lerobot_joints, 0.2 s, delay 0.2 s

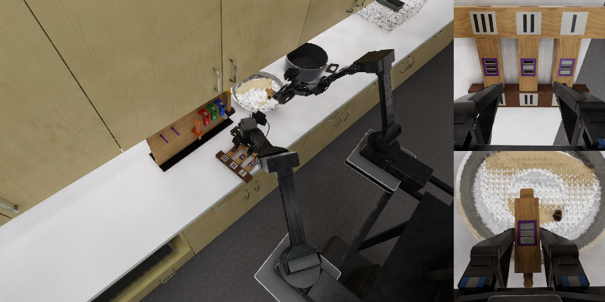R joints -8 35 24 -21 -17 11, 527 -349 127, 74 -2 -67, 2 -100 5, 30. L joints -34 55 -28 1 62 57, 454 -2 75, 0 1 -100, -100 3 0, 63. Camera 85 525 1132, 35 -39 -86, -75 -67 0
{"right_j1.pos": -7.6, "right_j2.pos": 35.0, "right_j3.pos": 23.6, "right_j4.pos": -20.6, "right_j5.pos": -16.9, "right_j6.pos": 11.2, "right_grip.pos": 46, "left_j1.pos": -33.8, "left_j2.pos": 55.4, "left_j3.pos": -27.6, "left_j4.pos": 1.2, "left_j5.pos": 61.5, "left_j6.pos": 57.4, "left_grip.pos": 97}

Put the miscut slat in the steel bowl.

{"right_j1.pos": -6.2, "right_j2.pos": 46.3, "right_j3.pos": 8.6, "right_j4.pos": -12.1, "right_j5.pos": -13.6, "right_j6.pos": 9.8, "right_grip.pos": 24, "left_j1.pos": -33.8, "left_j2.pos": 55.4, "left_j3.pos": -27.6, "left_j4.pos": 1.2, "left_j5.pos": 61.5, "left_j6.pos": 57.4, "left_grip.pos": 98}
